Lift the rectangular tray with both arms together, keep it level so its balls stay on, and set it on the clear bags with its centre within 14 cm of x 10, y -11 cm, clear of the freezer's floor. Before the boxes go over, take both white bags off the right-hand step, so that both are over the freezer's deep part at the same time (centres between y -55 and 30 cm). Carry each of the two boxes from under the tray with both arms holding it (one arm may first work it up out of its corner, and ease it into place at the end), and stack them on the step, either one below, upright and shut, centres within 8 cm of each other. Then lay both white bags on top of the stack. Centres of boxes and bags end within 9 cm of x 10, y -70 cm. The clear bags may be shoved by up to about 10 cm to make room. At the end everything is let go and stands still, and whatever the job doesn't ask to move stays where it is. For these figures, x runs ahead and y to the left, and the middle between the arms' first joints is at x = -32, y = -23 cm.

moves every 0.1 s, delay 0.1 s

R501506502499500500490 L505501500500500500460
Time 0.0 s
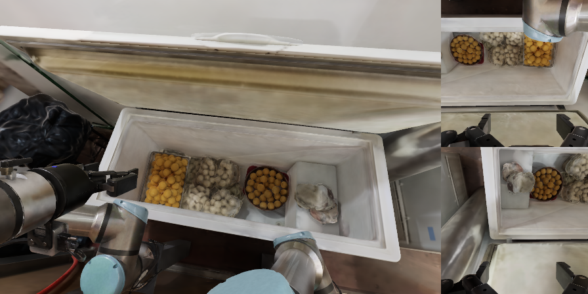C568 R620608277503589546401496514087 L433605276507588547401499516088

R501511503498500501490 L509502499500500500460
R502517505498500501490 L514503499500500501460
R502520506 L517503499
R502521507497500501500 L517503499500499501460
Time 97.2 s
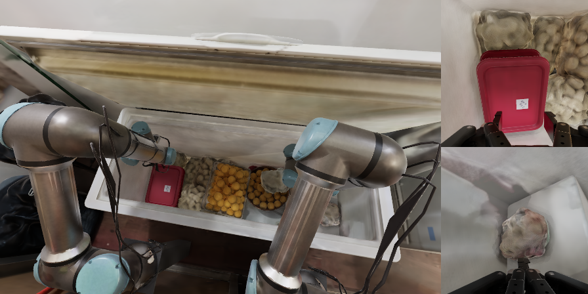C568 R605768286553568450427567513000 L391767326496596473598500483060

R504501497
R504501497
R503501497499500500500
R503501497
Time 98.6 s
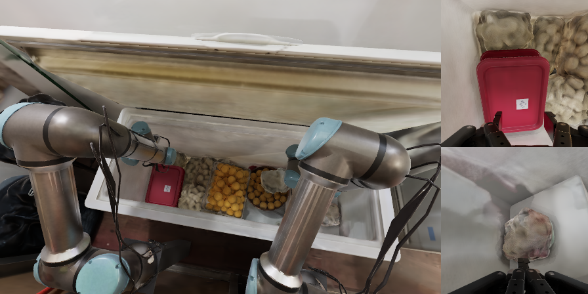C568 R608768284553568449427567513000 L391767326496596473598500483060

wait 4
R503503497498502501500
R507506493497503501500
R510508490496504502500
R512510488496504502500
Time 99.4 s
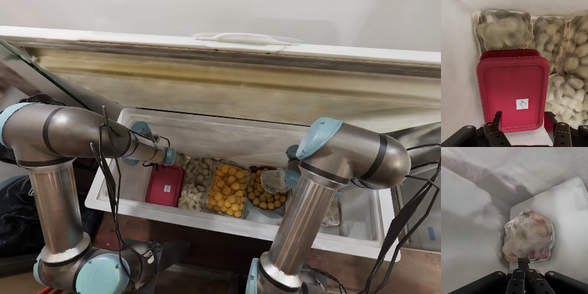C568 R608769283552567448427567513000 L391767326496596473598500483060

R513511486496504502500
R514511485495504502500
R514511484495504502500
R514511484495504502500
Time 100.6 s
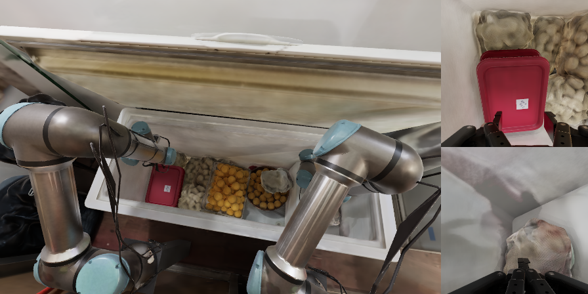C568 R618777272542563435424564513000 L391767326496596473598500483060

R515512484495505502500
R515512484495505502500
R514512484495505502500
R514511485495504502500
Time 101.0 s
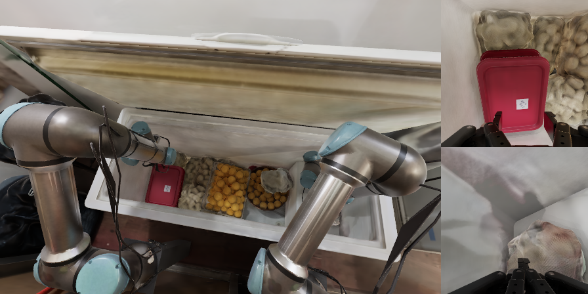C568 R621780268539561431424563513000 L391767326496596473598500483060

R513510486496504502500
R512509487496503502500
R511508489496503502500
R510508490497503502500
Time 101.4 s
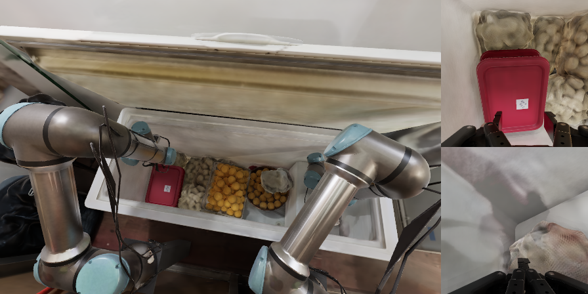C568 R625782265535559427423563513000 L391767326496596473598500483060

R509507491497503501500
R507505493498502501500
R506505494
R505506495498502501500
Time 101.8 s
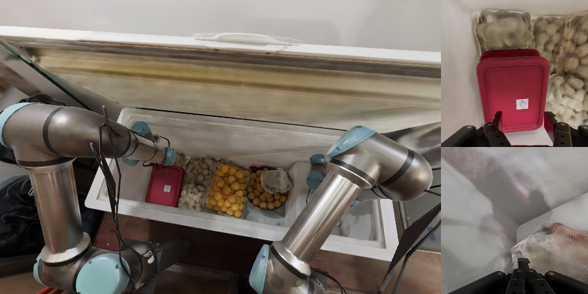C568 R627784262533557425423562513000 L391767326496596473598500483060

R504506495
R504506496
R504506496
R504506496499501500500
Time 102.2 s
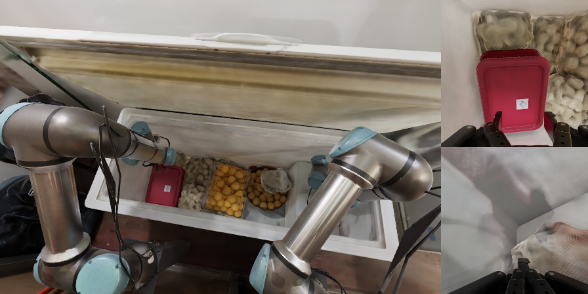C568 R628785261532557424422562514000 L391767326496596473598500483060

R503505497
R503505497
R503504498499501500500
R502504498
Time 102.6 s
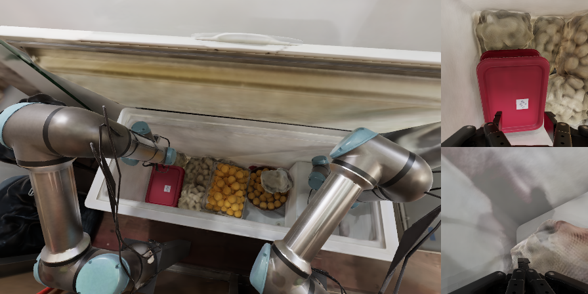C568 R628787260531556423422562514000 L391767326496596473598500483060

R502503498
R502503499
R501503499
R501504500
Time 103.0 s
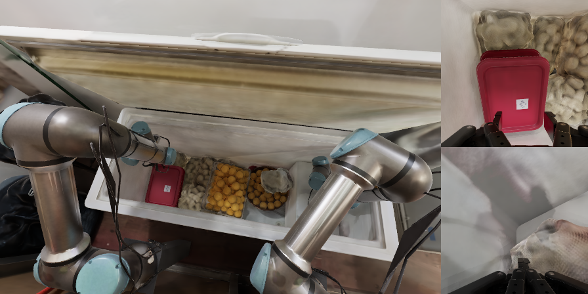C568 R629788260531556423423562514000 L391767326496596473598500483060

R500504500
R500504500
R500504500
R500504501
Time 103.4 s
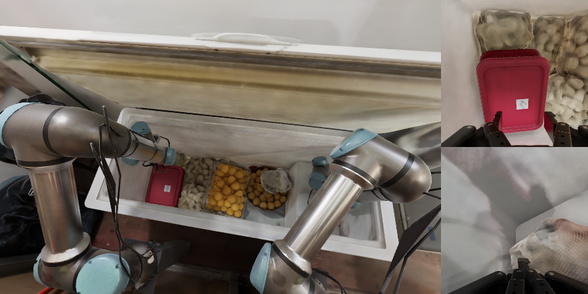C568 R629788260531555423423562514000 L391767326496596473598500483060

R500505501
R500505501
R500504501
R499504501
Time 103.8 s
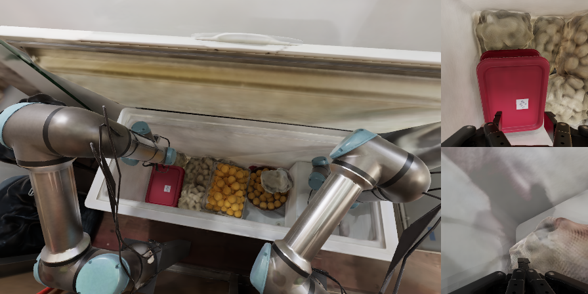C568 R629789260531555423423562513000 L391767326496596473598500483060

R499504500
R499504501
R499504501
R499504501
R499504500
R499504500
R499504500
R499504501
R499504501
R499504501
R499504501
R499504500
R499504500
R499504500
R499504500
R499504500
R497503502
R495503503
R490502506
R486502509
R482502512502499501500
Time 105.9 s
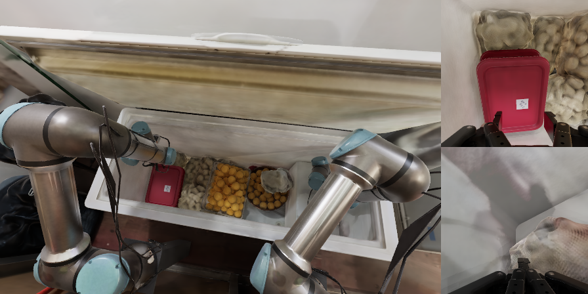C568 R629789260531555422423562513000 L391767326496596473598500483060

R479502513503499501500
R480502513503498501500
R479503513504498500500
R479503514504497500500
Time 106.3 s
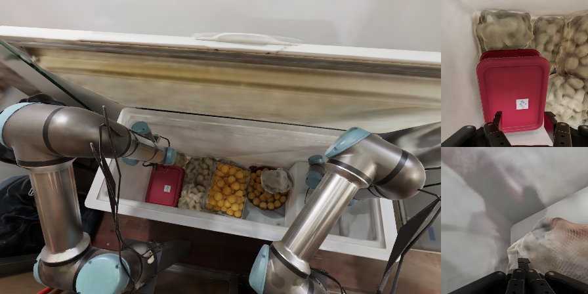C568 R625789263532556424423562513000 L391767326496596473598500483060

R480502513504497500500
R479502514505497500500
R478502514505497500500
R480502513504498500500
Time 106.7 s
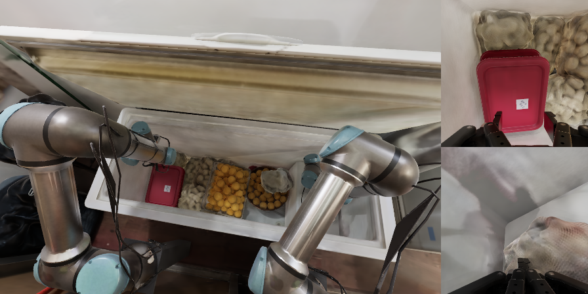C568 R621789266534558426423562513000 L391767326496596473598500483060

R479502513504498500500
R479502514504498500500
R480502513504498500500
R479502514505497500500
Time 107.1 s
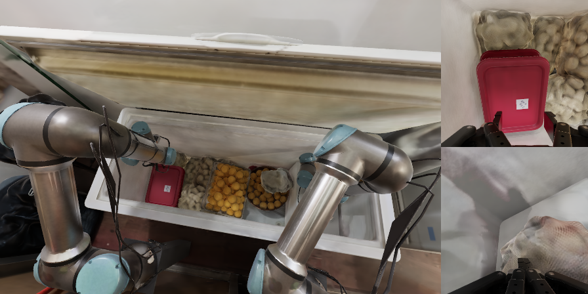C568 R616789268536560429423562513000 L391767326496596473598500483060

R479502514505497500500
R480502513505497500500
R479502513505497500500
R479502513505497500500
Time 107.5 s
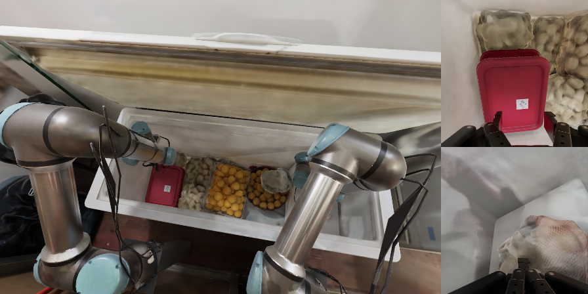C568 R612789271538562432423562513000 L391767326496596473598500483060

R480502513504497500500
R480502513504498500500
R481502512504498500500
R482502512504498500500
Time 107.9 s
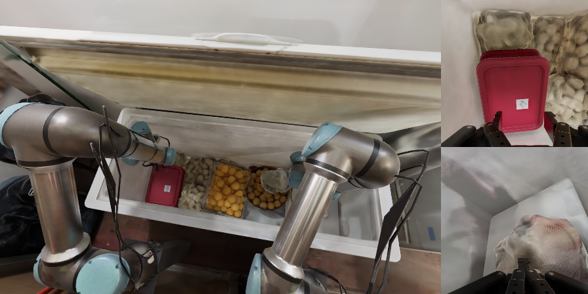C568 R608789274540564435423562513000 L391767326496596473598500483060

R484501511503498500500
R485501510503498500500
R486501509503498500500
R487501508503499500500
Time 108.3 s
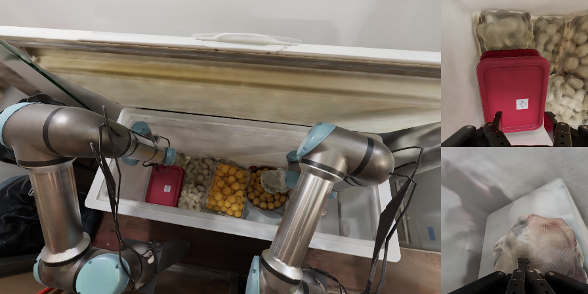C568 R605789276542566437423562513000 L391767326496596473598500483060

R488501508
R489501507502499500500
R490501507
R491501506502499501500
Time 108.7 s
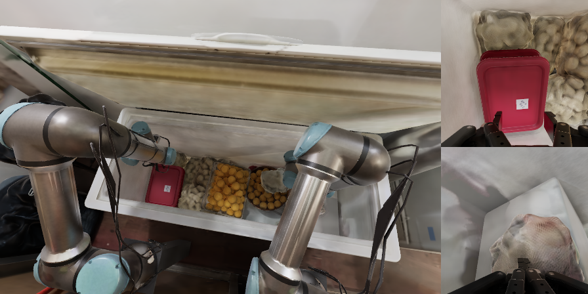C568 R602789278543566439423562513000 L391767326496596473598500483060

R492501505
R492501505
R493501505502499500500
R493501504
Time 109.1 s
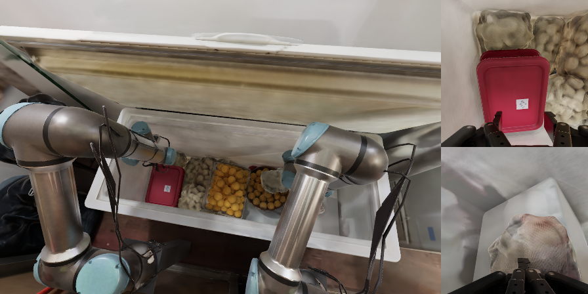C568 R601789279543567440423562513000 L391767326496596473598500483060

R493501504
R494501504
R494501504
R494501504501499501500
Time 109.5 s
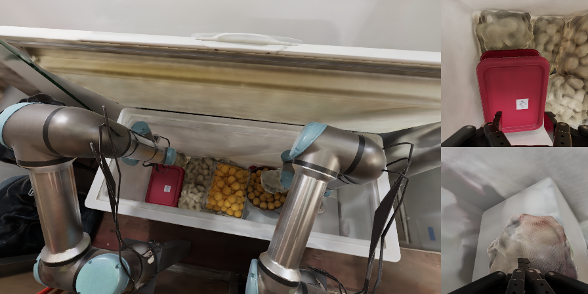C568 R600789280544567441423562513000 L391767326496596473598500483060

R494501504
R494501504
R494501504502499501500
R494501504
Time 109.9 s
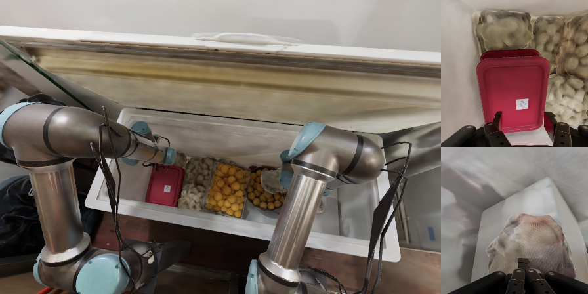C568 R599789280544568441423562513000 L391767326496596473598500483060

R494501504
R494500504
R495500503
R496500502
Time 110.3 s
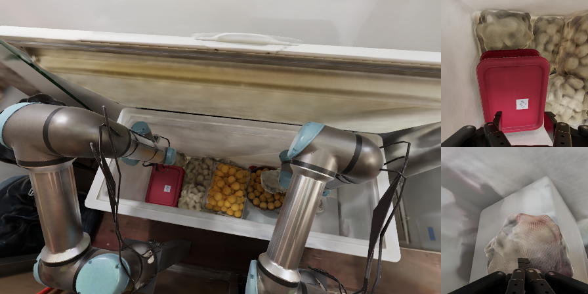C568 R598789281545568442422562513000 L391767326496596473598500483060

R497500502
R497500501
R498500501
R498500501
R498500501
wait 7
R500496499
R502492497
R505492492
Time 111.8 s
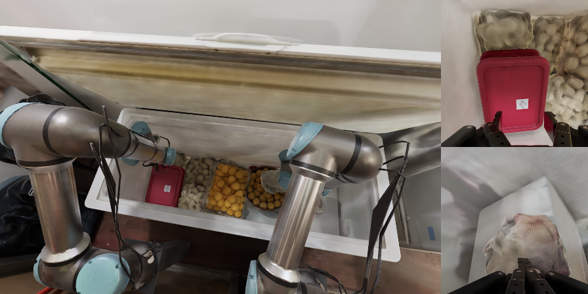C568 R597789281544569442422561513000 L391767326496596473598500483060

R509493488
R512494484
R513496482
R512497484
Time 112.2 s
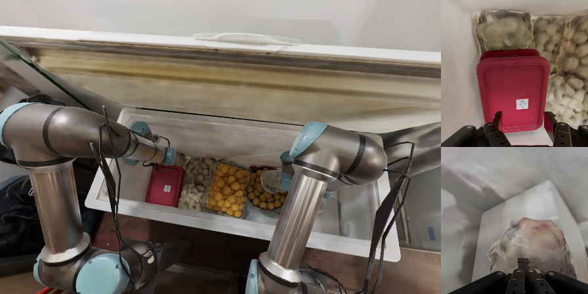C568 R599788278544569442422561513000 L391767326496596473598500483060

R512498484
R512499483
R512500482
R512502481
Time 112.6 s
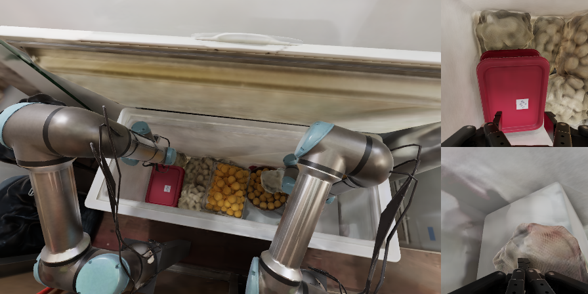C568 R602787274544569442422561513000 L391767326496596473598500483060

R510506484
R508509487
R505508492
R503507495
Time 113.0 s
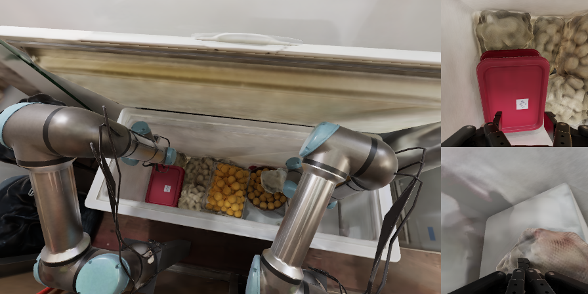C568 R604788270544569442422561513000 L391767326496596473598500483060

R498505498
R495503500
R490503502
R487503504
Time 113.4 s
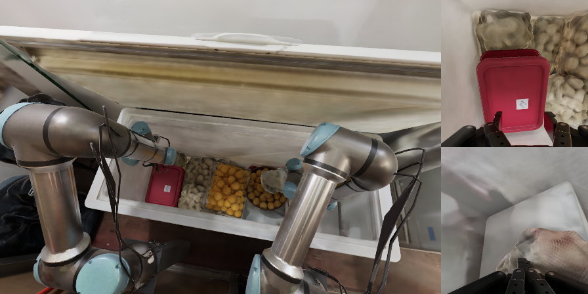C568 R605789270545569443423562513000 L391767326496596473598500483060

R484503505
R483503506
R484503506
R485504506
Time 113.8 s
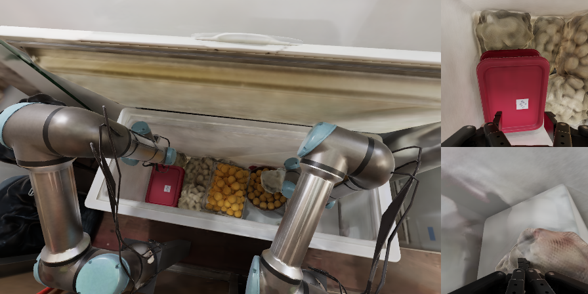C568 R602789270545568442423562513000 L391767326496596473598500483060

R486503506
R487503506
R488503505
R489504505
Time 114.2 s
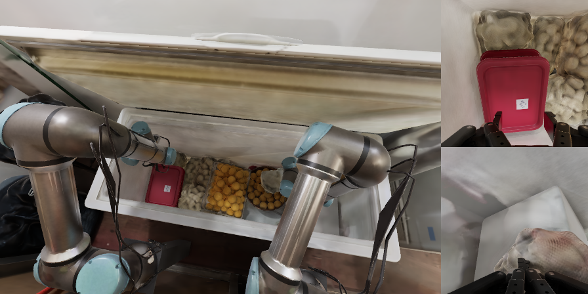C568 R600789271545568442423562513000 L391767326496596473598500483060

R490503505
R490503504
R490503504
R491503504
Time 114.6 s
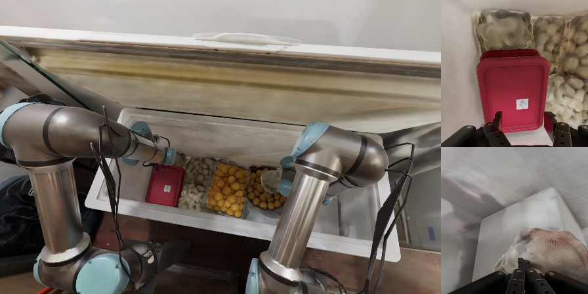C568 R598789272545568442423562513000 L391767326496596473598500483060

R492503504
R492503504
R492503503
R492503503
